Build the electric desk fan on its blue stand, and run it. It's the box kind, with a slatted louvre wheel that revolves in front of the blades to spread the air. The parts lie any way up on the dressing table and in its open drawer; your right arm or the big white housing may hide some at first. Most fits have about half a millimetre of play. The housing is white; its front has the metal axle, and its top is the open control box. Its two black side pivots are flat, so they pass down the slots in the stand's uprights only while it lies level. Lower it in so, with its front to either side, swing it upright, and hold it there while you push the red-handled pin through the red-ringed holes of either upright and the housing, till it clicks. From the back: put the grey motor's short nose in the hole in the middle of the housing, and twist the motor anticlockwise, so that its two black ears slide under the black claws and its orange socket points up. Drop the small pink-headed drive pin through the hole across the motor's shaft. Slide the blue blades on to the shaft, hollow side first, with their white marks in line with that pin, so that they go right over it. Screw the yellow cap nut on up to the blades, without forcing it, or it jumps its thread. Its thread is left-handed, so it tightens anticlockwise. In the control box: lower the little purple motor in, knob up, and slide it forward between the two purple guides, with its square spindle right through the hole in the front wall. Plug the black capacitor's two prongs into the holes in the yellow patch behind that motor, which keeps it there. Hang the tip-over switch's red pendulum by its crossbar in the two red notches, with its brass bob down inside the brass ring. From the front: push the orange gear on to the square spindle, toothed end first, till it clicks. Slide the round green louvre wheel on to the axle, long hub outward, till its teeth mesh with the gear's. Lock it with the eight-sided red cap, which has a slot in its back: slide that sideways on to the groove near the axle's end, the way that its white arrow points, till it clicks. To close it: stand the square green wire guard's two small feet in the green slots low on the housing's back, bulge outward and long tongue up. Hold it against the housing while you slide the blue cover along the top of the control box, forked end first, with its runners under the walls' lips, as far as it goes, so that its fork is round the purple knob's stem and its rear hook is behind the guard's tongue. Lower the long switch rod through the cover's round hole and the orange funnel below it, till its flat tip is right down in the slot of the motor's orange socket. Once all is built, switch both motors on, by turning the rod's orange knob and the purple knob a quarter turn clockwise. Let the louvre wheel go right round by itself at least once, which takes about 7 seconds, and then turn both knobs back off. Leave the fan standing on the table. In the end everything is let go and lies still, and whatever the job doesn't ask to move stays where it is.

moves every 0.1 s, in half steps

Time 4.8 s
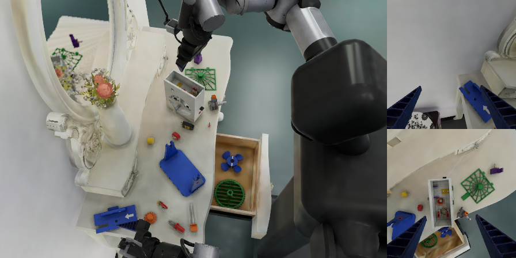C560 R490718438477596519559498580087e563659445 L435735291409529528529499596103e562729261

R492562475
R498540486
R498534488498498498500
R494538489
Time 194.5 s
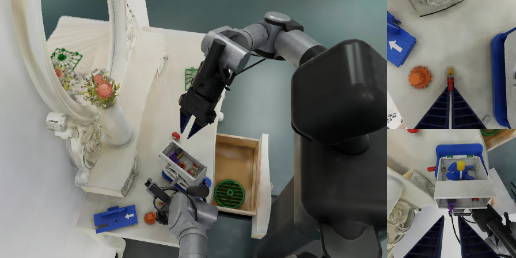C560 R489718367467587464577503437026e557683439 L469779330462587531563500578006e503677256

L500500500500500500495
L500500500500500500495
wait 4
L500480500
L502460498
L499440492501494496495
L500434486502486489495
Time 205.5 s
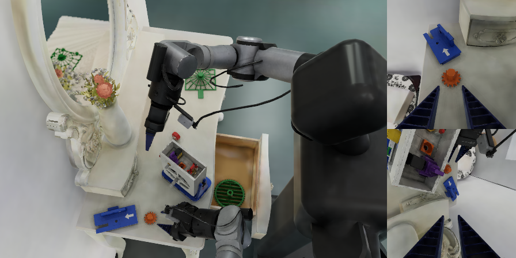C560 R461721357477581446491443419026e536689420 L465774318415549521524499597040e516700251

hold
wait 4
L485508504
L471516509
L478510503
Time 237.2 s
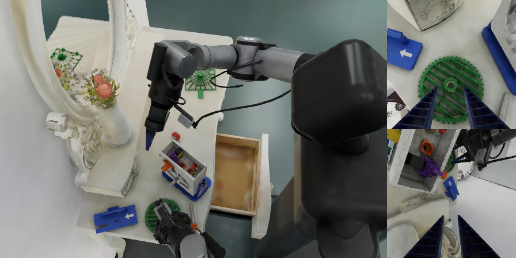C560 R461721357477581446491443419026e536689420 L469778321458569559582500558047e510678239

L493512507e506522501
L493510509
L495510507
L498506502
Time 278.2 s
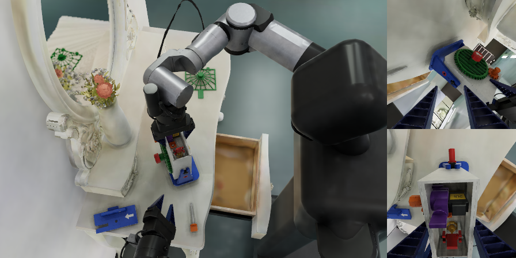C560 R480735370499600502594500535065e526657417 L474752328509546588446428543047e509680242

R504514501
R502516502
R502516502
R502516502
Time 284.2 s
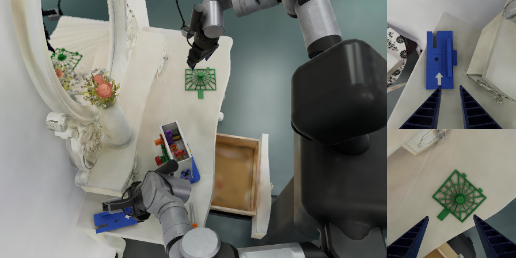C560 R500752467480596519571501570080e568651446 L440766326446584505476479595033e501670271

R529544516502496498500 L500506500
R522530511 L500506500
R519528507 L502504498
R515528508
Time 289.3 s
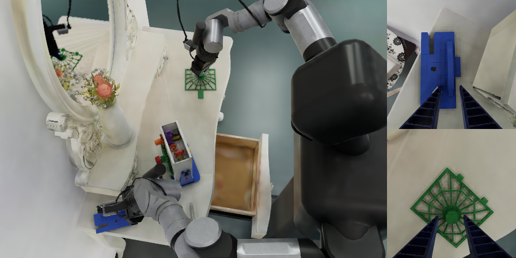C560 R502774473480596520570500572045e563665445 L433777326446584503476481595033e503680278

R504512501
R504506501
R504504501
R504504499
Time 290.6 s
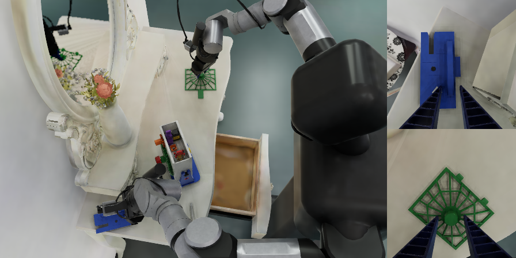C560 R502775473480596520570499572038e562666445 L434777326446584504476480595026e503680279

R502502500500500498460 L500500500500500500467
R500500500500500500471 L500500498500500500482
R500500500500500500480 L500500498500500500491
R500500500500500500480 L500500498500500500491
R500500500500500500480 L500500498498500500491
hold
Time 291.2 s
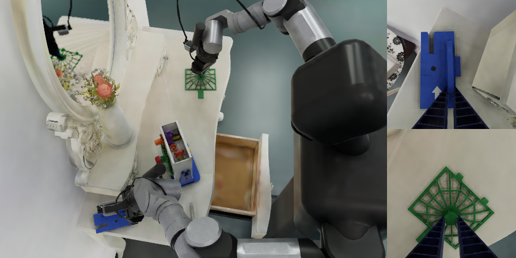C560 R502776473481596520570499572022e562666445 L433777326446584503475480595010e503680279

hold
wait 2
R500480500 L502480498
R502460498 L502462498
R484448490493504509490 L511444502
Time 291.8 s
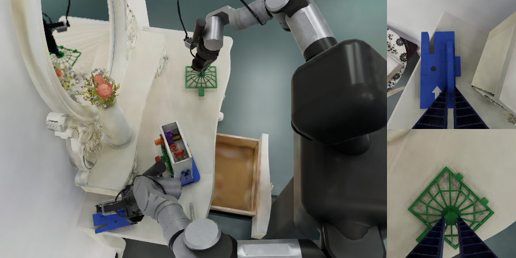C560 R502770473480596519570501571022e564663446 L434772325446584502475481595010e502677276

R471450480486506516490 L523440506
R457462470483506523490 L530438509
R449476462480508526490 L532438509
R450482455478506526490 L533440507
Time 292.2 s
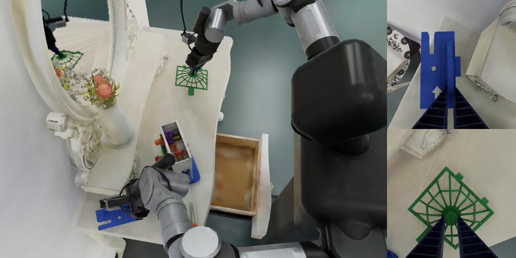C560 R492763466464593507572523566022e568660447 L440760325446584502474481595010e500668271

R451482457478506528490 L535440506e497472470
R458484452478504528490 L536442508500510500491e501474465
R463486447476502528490 L536444510500516500491
R474486441476502528490 L533446507498526502491
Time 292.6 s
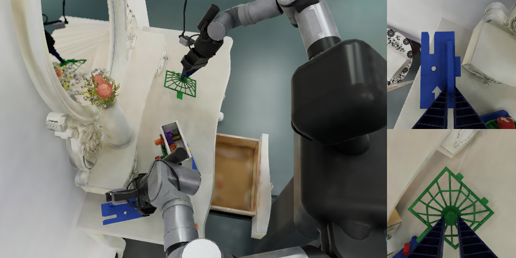C560 R483759455445583493566549558022e572661448 L448748326447584506483482597010e500661264

R482486438476500528490 L532446509498534502491
R495486432475498524490 L533448507496536503491
R503488433475498524490 L534448509496538503491
R511488431475498522490 L536450508496538503491
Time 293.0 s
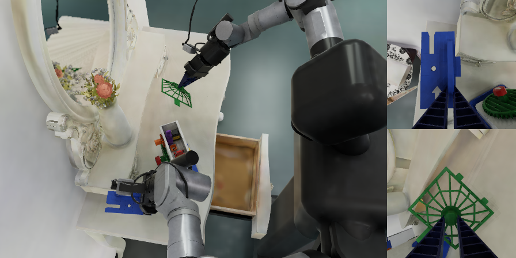C560 R481755440430568478553570548022e581667448 L455738327449584517510486599010e502653256

R520490434473502521490 L533448507498536502491
R522490436471502521490e567560489 L538450508498536502491e514478461
R528492437468504517490e572568480 L538452508496536503491e514482463
R531488440468506517490 L544460507496534503491
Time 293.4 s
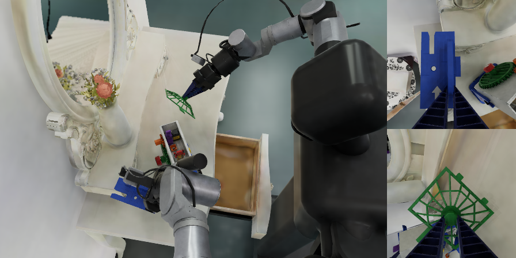C560 R486753427421551466542586530022e594678445 L463729328454584527536490593010e505648248

R531488440468508517490 L542458508496534503491
R533494442465510512490 L548462509496536503491
R533494440465512510490 L546464509499536504491
R533496440465514508490e562562446 L554472508498536502491
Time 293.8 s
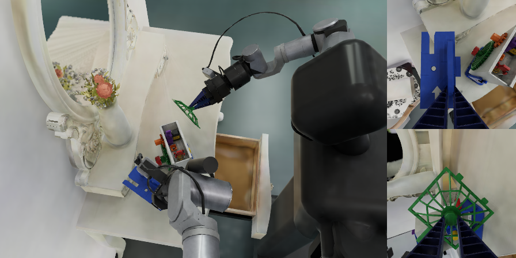C560 R493752414414535462536593504022e606690437 L473722329461585536559493580010e508643243

R535498440464514506490e561560438 L554476510496536503491
R532498444466516503490 L556484509496536503491
R531500440466516501490 L556488509498536502491
R531502438465518499490 L558492509496536503491
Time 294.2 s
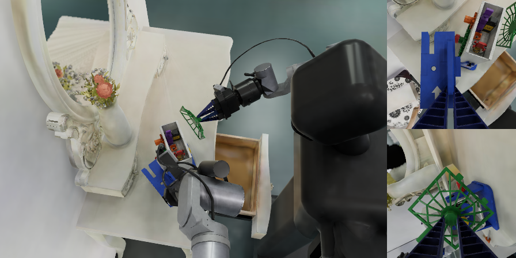C560 R499752401409523465533591476022e618700424 L485720330471586543579497561010e510641239

R531504438467520495490 L558494509496536503491e504508487
R529504439469520495490 L556498507498534502491e502510488
R528504437469520495490e549526411 L553502504498530502491
R522506438469522495490e543526402 L541506504498522502491
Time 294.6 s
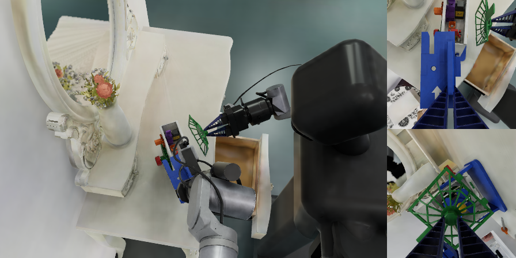C560 R505753390406520473531583453022e626705411 L495720331479586546590499543010e511642237

R517504445471524495490 L531510503498514500491
R511502466483512497490 L516508501500508500491
R490500475490508500490 L512506500500506500491
R476500475490508500490 L510506500
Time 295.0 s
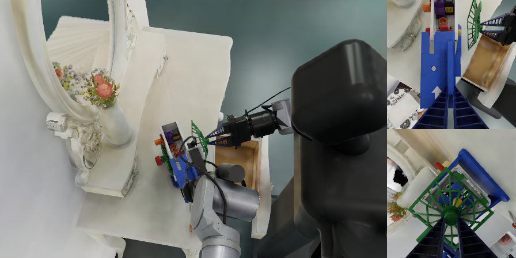C560 R505755381404519482526573437022e630708397 L499722331482587547593500536010e511643237

R475498472490506502490 L510506500500504500491
R477498483 L508506501
R480500489 L504502501
R483500493
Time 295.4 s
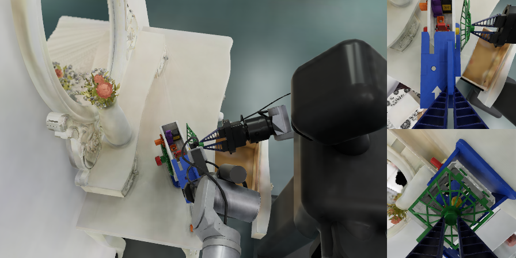C560 R501754378403518483524571434022e628711394 L500723331483587547594500535010e511643237

R485500494 L502500502
R487500496
R487500496 L504500501
R487500494 L504500501
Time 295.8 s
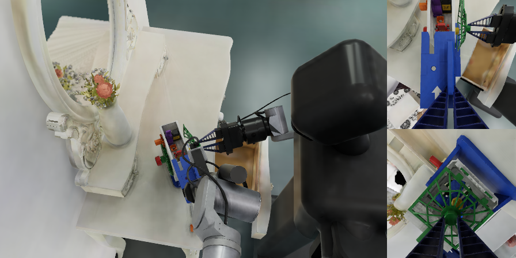C560 R498754377403518483524572435022e626713395 L500723331483587547594500535010e511643237

R489500494
R493500497
hold
hold
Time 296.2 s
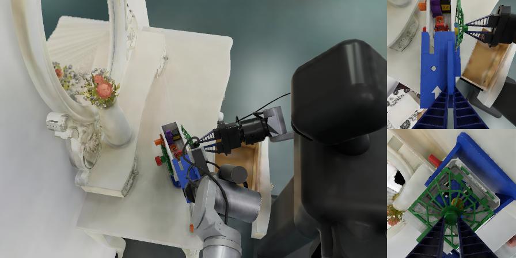C560 R497754376403518483524572435022e625714395 L501723331483587547594500535010e511643237

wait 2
R496504499502500498490
R491508497503500495490
R489504494
R489504494
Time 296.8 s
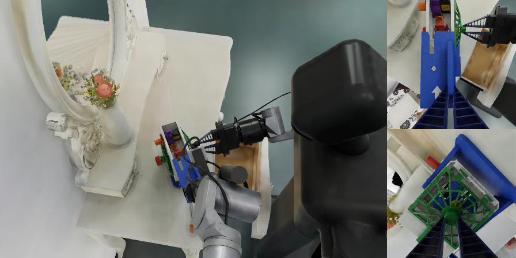C560 R495756376403520484526572435022e623714395 L501723331483587547594500535010e511643237

R495508497
R500510500
R500508500
R500508500
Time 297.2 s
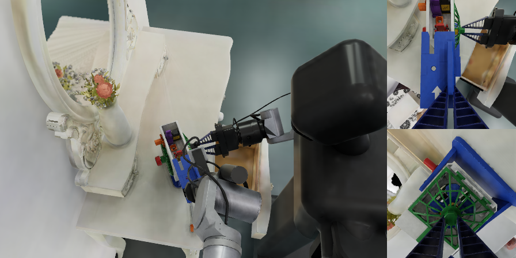C560 R495758376403520484526572435022e622715394 L501723331483587547594500535010e511643237

R500510500
R500510500
R500504500
hold
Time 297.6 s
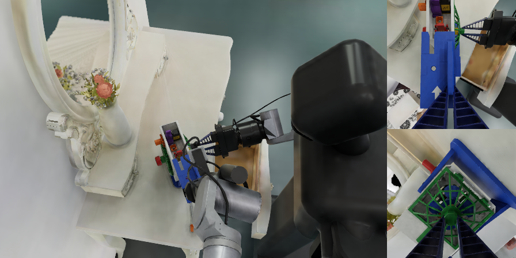C560 R495759375403520484526572435022e622716394 L501723331483587547594500535010e511643237

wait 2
L500508500
L500516498502500500491
L502520498
L502520498
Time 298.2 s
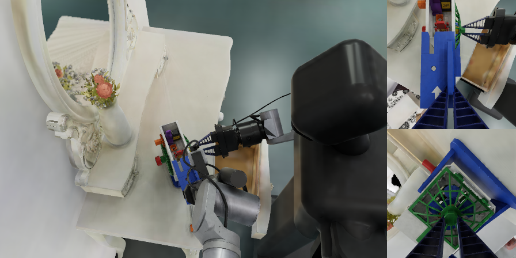C560 R495759375403520484526572435022e622716394 L500725331483586548594500535010e511645237

L502518502
L503516504
L501514504
L499512504
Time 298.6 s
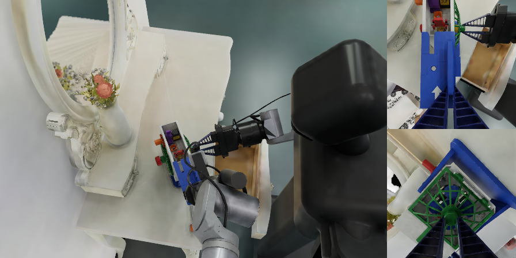C560 R495759375403520484526572435022e622716394 L501729332483586548594500534010e510647238

L497506507
L495502509
L495502509
L494502511
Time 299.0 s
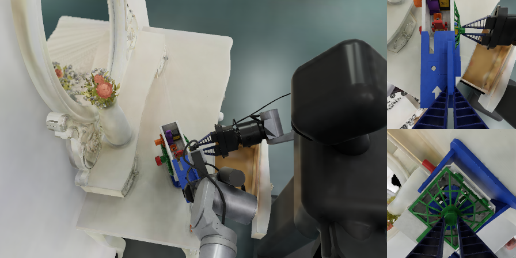C560 R495759375403520484526572435022e622716394 L500729334483586548594499535010e509647239

L495500507
hold
hold
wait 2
L498496500498500500491
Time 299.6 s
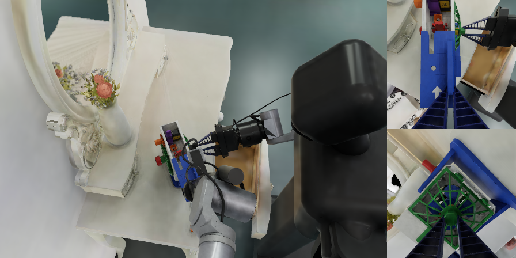C560 R495759375403520484526572435022e622716394 L500729334483586548594499535010e508647240

L499496504496500499491
L495496509
L494498513
L494500515
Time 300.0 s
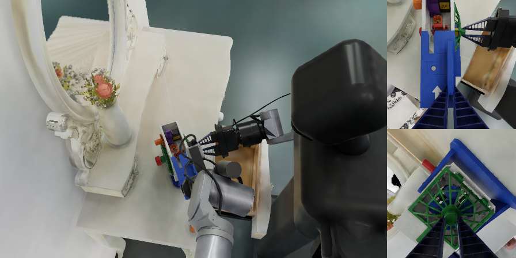C560 R495759375403520484526572435022e622716394 L499729336484587546594499535010e507647243

L494498515
L494498515
L490498526
L485498535
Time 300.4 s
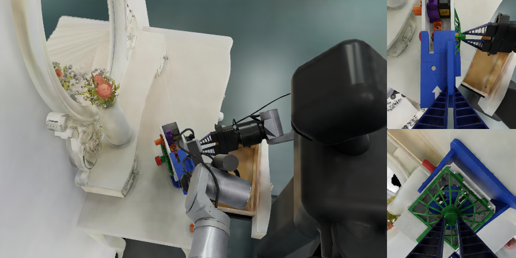C560 R495759375403520484526572435022e622716394 L497729340484587546594499535010e505647247

L484498539
L486498539
L486498537
L484498537
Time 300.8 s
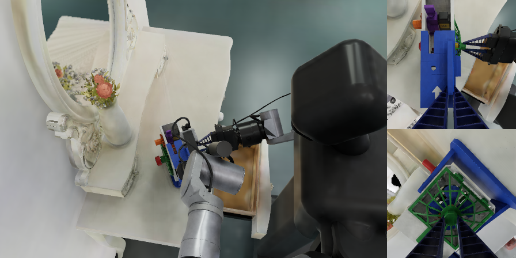C560 R495759375403520484526572436022e622716394 L495728348484587546594499535010e503648255

L484498539
L484498539
L487498530e494514525
L490498524e495514519
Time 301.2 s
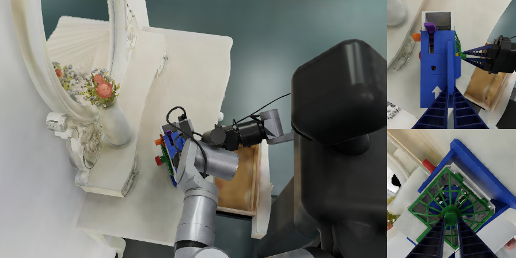C560 R495759375403520484526572436022e622716394 L492728355484587546594499535010e501650262

L491498522
L491500522
L491500522
L491498522
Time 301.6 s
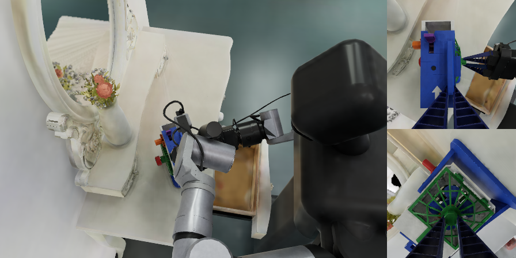C560 R495759375403520484526572436022e622716394 L490728360484587546594499535010e501651265

L494498511
L496498511
L496500513
L494498513
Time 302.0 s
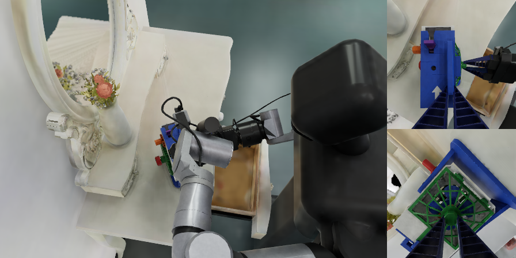C560 R495759375403520484526572436022e622716394 L489728362484587546594499535010e500651268

L494498513
L494500515
L494500515
L495500509
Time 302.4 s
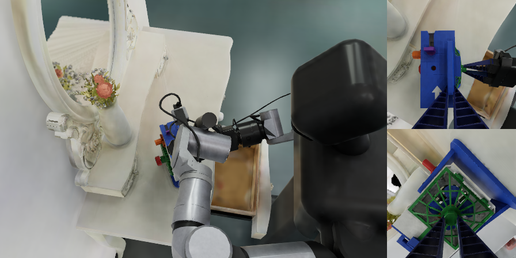C560 R495759376403520484526572436022e622716394 L488728365484587546594499535010e500652270

hold
hold
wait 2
R500500500500500500517 L498500502500500500521
R500500500500500500517 L498500502500500500521
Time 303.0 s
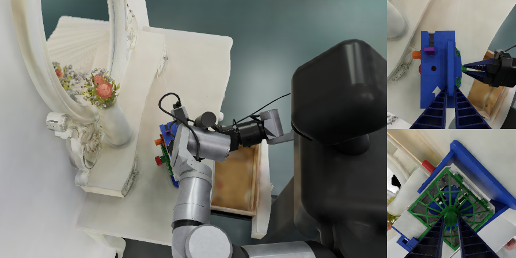C560 R495759376403521484526572436030e622716394 L488728365484587546594499535021e500652271

R500498498500500500513 L500500502500500500516
R497494496
R498494498
R498494498
R498494498
R517488503 L503484491
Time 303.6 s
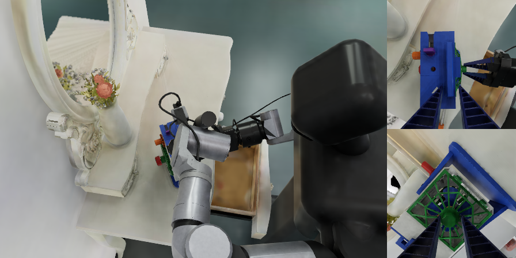C560 R495759376404521484526572436037e623715395 L488728365484587546594499535030e500651270

R536482508 L505466483
R536466523504496497500 L508468464
R525448532507492493500 L512482449500504502500
R514436536511488490500 L513506441498506500500
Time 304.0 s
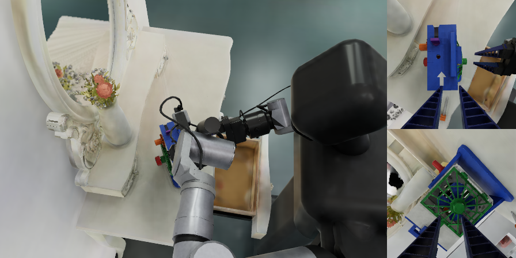C560 R502753381405526481532573439037e628706404 L490723357483587546594500534030e502648262

R510436535512486488500 L513522441498506498500
R505434534512486488500 L511532440498506498500
R505436532512486488500 L511536442498508500500
R503436532512486488500 L512542445496508499500e509528452
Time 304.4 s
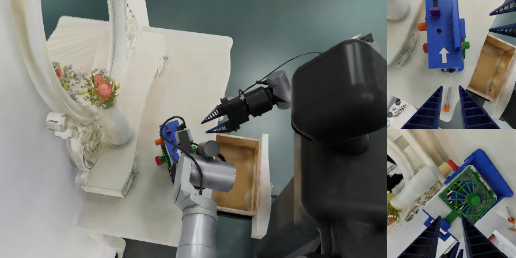C560 R503741389411538475545574450037e625688427 L491729345486588545596501529030e503650252

R503436532514486488500 L512544447496508499500e509532456
R503436532514486488500 L508544450498506498500
R503438532512486488500 L509546452498506498500
R502438528514486486500 L509552452498506498500
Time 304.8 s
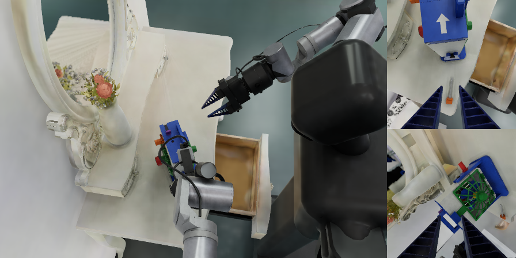C560 R504728397418550472557572462037e617662440 L492738335488589544597501524030e505655243

R504436524514484486500e454358515 L511552454498506498500
R502434514514484486500 L511554456496506499500
R500434512514484486500 L510554458496508499500
R500428500514484484500e467380469 L508554460498508498500
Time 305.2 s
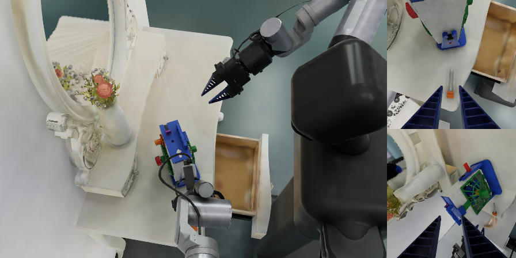C560 R504716401425559470566570473037e610637439 L494749326491590543598501518030e508660238

R499422494515482481500e469388460 L504556459498506500500
R497420482519480481500e470398454 L506558459498504500500
R494422475521480478500e471414456 L508558460496504499500
R492428465519480481500e481464483 L506558461496506499500
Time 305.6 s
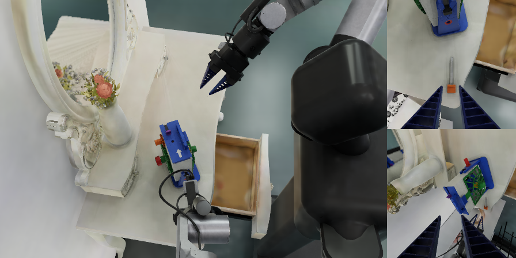C560 R503702398437571468577562486037e605622434 L495760318493591542599502514030e510664234

R490436463518482485500 L504556463498506498500e514534484
R490458475511490492500 L502534475e510526486
R487458480509490494500e479544534 L500528490
R494460475509490491500e467544534 L499530496500502500500
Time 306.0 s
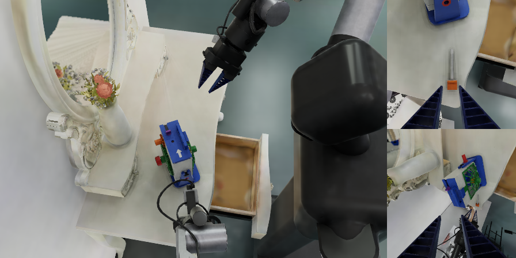C560 R502693393446579470583556498037e602627438 L495768315494591541599501512030e512669233

R490460475507492495500 L503534493
R494474485506494497500 L501522496
R496480488504496497500 L502510498
R498482488504496497500 L502504500
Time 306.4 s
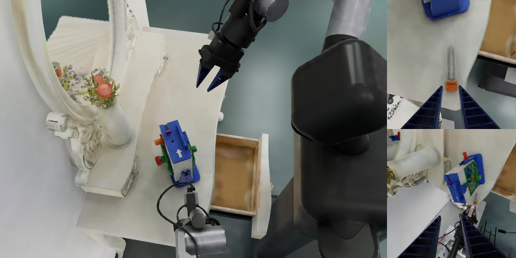C560 R501688390450582471585553503037e596631442 L495771314495591541599501511030e512671233

R498484488504496497500
R498486490504496497500
R497488492504496497500
R497488492
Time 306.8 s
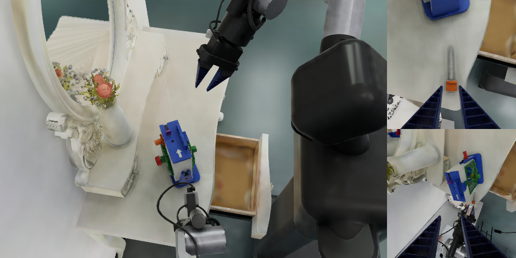C560 R500685388452583472586551506037e591632443 L495771314495591541599501511030e512671233

R499488492502498498500
R501488492503496495500
R499492494
R500496498
